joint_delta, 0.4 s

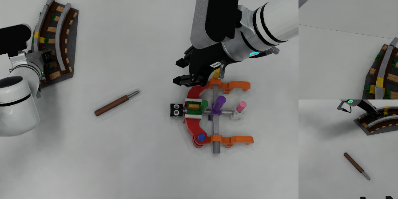R joints 66 72 36 76 -69 52 -42, 386 -49 209, 8 50 -86, 98 -18 -1, 31. L joints -42 -102 -37 -49 -3 38 89, 523 292 31, 67 18 -72, 25 -97 -1, 29. Camera 110 14 790, 35 0 -93, 0 -100 0

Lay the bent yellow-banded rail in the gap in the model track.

R500500500500500500500501 L499501499500505501498501
